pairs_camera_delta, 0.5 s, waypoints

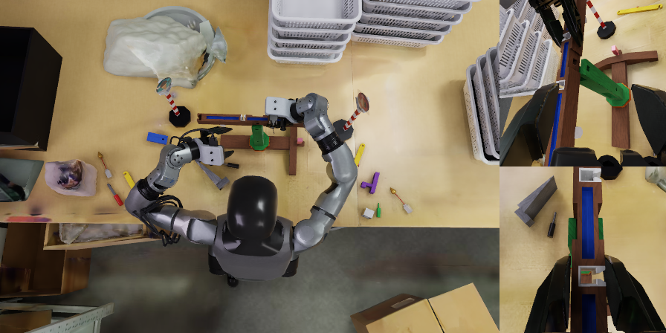R 58 -134 1136, -65 14 75, 6 -97 23, 24. L -56 -69 1078, 81 -25 53, 4 93 37, 60. Camera 1340, 0 -22 -98

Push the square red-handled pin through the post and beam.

R: position x=-5 y=-2 z=-9 rotation rx=+1.5 ry=-0.7 rz=-0.8 grip=-24 | L: position x=-1 y=-2 z=+2 rotation rx=-0.6 ry=+0.2 rz=-0.8 grip=+1
